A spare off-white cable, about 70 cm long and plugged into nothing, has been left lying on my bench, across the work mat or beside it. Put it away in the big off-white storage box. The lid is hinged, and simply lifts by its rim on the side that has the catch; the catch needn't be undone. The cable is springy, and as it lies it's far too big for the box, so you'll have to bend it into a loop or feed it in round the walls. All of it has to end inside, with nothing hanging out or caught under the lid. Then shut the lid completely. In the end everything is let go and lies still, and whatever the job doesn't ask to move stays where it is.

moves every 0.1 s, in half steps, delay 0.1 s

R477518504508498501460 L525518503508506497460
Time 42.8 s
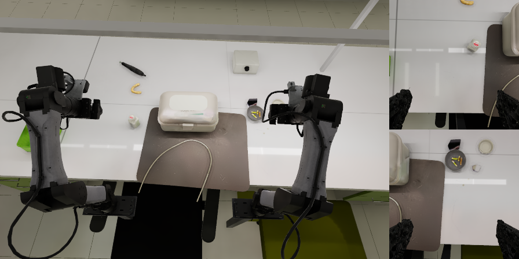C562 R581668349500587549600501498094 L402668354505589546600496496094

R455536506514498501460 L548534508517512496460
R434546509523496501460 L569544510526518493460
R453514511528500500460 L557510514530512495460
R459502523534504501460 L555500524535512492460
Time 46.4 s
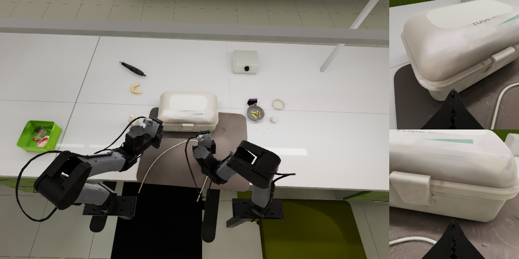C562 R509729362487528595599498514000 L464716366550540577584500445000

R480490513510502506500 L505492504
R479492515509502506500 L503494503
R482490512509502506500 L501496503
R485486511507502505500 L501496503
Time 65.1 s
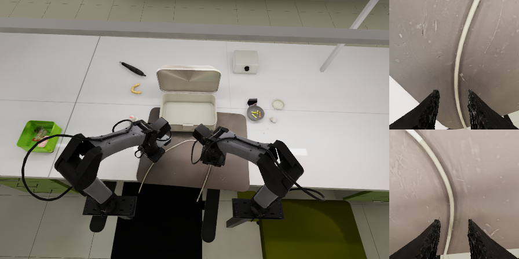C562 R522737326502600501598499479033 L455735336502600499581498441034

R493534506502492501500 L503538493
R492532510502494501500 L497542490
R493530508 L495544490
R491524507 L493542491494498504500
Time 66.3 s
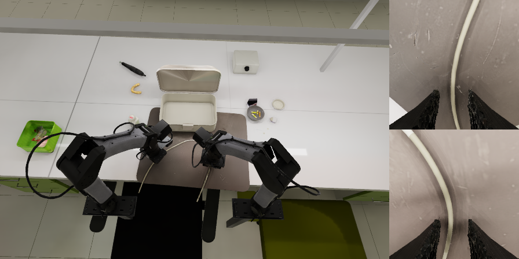C562 R522743326501600501598499481033 L457739336505600501581497441034

R495516502 L488536487493500506500
R495514502 L488534487493500506500
R497514503 L488534487493500508500
R497514503 L489534485491500507500
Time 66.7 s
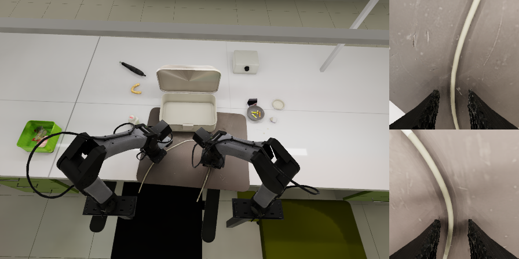C562 R522743326501600502598499481033 L457740336504600501581497441034

R497512503 L488528487493500506500
R497508501 L494514493
R497508501 L494512493
R497508501 L493512491
R497506501500498500467 L493508491497498503466
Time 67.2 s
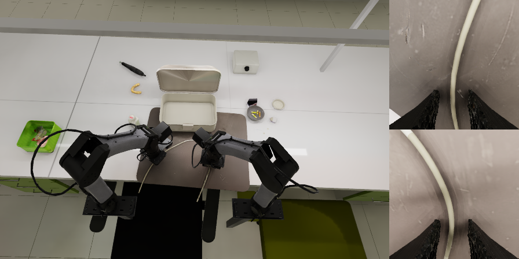C562 R522744326501600501598499482033 L456742335503600499581497441034

R497504501500498500467 L493504491497500503466
R503504499499500497486 L495500491497500503486
R505504498 L495498491
R505504498 L495498491
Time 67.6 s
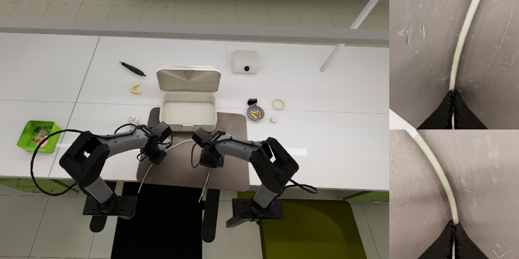C562 R521744327500600502598501482004 L456742336503600500581497441004

R505504498 L495498491
R505504498 L495500491
R505504498 L495500491
R505504498 L494500493
R505504498 L495500491
R505504498 L494500493
R505504498 L494500493
R505504498 L494500493
R505504498 L494500493
R505504498 L494500493
R505504498 L494500493
R502460501501506498497 L498456493500488500497
R499418504504512500497 L503412493503480499497
R495378507507522503497 L511374500507466494497
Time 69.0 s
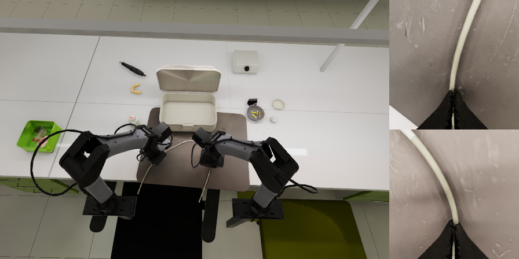C562 R521742326501600501598499482004 L455740333499600496583498444004

R491348512513530505497 L521348512515456489497
R497344514513536505497 L520352514516448487497
R507354509510540502497 L515364512513444488497
R516374515508542501497 L512380518511442489497
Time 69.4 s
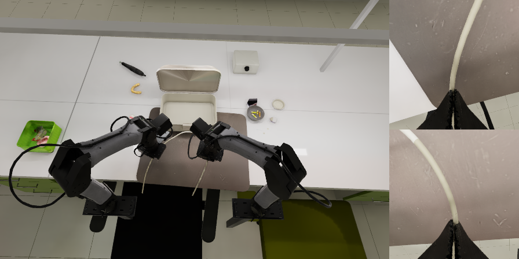C562 R516722330495600507595507470004 L458719334504600502593497462004

R521384519508542501497 L511390526511440489497
R521400530510544502497 L513406537511440487497
R521412538511544504497 L515422544514440486497
R524434554511546504497 L515446560512440485497
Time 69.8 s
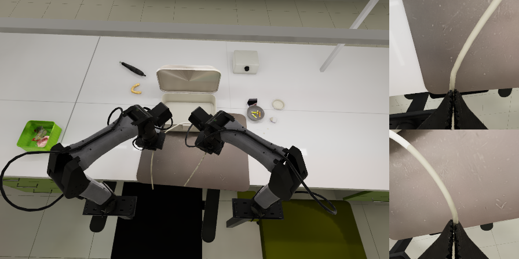C562 R514709334493599511589511455004 L459705336506600506599494488004

R522452564509544504497 L518464574511440487497
R519468576509544504497 L521478590512438485497
R515480583509542504497 L523484595513440484497
R513482587510542506497 L523484599515440482497
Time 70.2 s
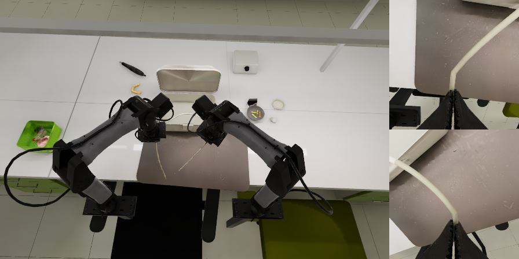C562 R515705343492599514578515440004 L461702343507599508598492516004

R508478594513542510497 L529482608519440479497
R504478598515542512497 L533484614520440478497
R501478601516542513497 L532484616520440478497
R501482601515542512497 L532486616520440478497
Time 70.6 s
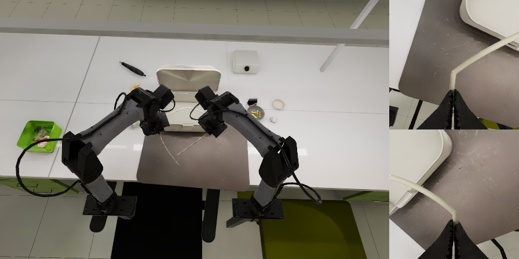C562 R516706355492598516566517427004 L463703353507599511590488542004

R501482601514542514497 L534488616518440477497
R501482601510544513497 L531488618516438476497
R503482602508544512497 L531490618515438478497
R502484598506542513497 L530490615512440479497
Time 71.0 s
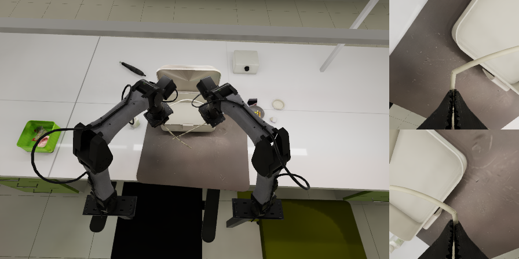C562 R515707369491597520552522417004 L466704364508599515574484565004

R505486586504540512497 L529490606510444480497
R507486563503532510497 L521490588509454482497
R506484550501530509497 L512492569506458485497
R507484542499528508497 L508492557505462487497
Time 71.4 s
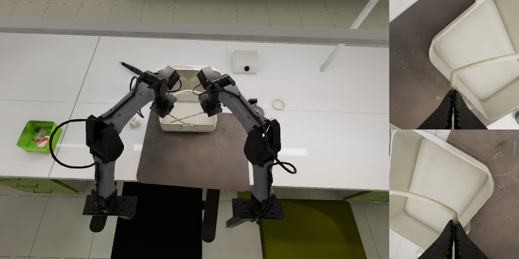C562 R513708381490597523539525411004 L470705375509598519557479580004

R509486538500528506497 L510492558505466487497
R513488533498526506497 L509494553505468487497
R516488519497520503497 L504494545504476489497
R514488518499520504497 L504494540504476489497
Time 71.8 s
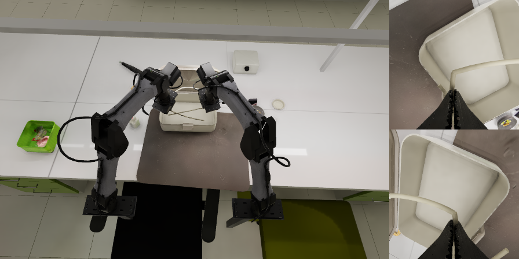C562 R512708386490597524531526408004 L471705379509598519545479587004

R514488518498522506497 L506494539504474489497
R511488521498524506497 L509496542505470487497
R513490522498524506497 L507496542505472487497
R512490518498524506497 L506496539504474489497
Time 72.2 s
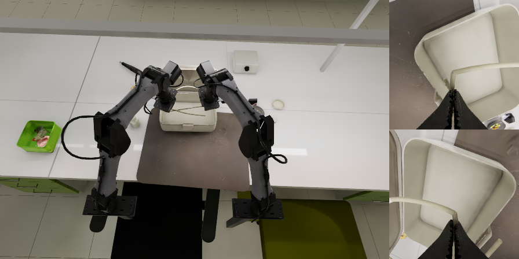C562 R512708388490597524525526406004 L472705381509598519535479591004

R513490516498522506497 L506496539504474489497
R514488514499518504497 L505494536506480490497
R515488510499514502497 L501496530506486491497
R516486508499512502497 L500494528506490491497
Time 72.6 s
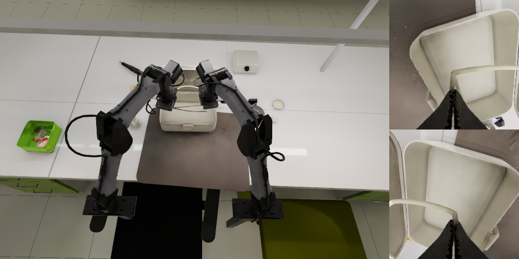C562 R512709389490597523520525405004 L473706382509598519527479594004

R517486507499512502497 L502494529507494492497
R516486508499510502497 L501494530507494492497
R516486508499510502497 L501494530507494492497
R514488508500508500497 L502494529507496492497
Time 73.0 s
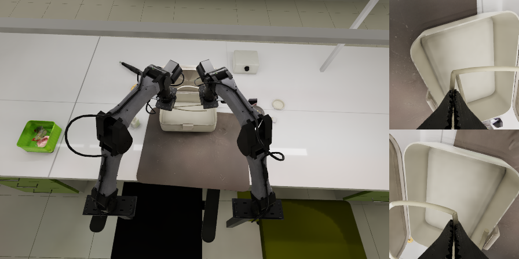C562 R513708390490597524517525405004 L472705382509598520525479594004

R510494502 L506496522507498494497
L509496516506500496497
L509498510
L507498505
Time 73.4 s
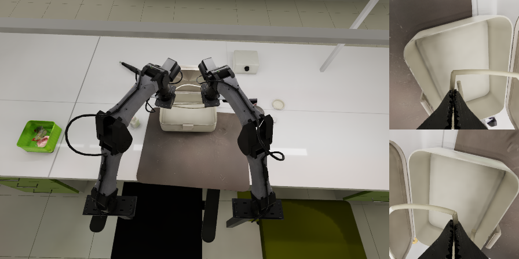C562 R514707390490597523515524404004 L472705385511597521524477594004

L504498501
hold
hold
hold
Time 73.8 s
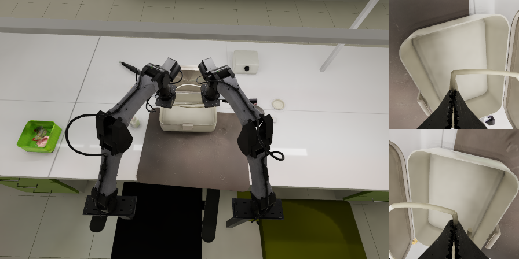C562 R514707390490597523515524404004 L473705385511597522524476594004

hold
R500528500 L501528498
R501558498496500499497 L499558497497500501497
R503584497495500496497 L496584494
R499582504498500499497 L497582497497500501497
R496578511 L500568504
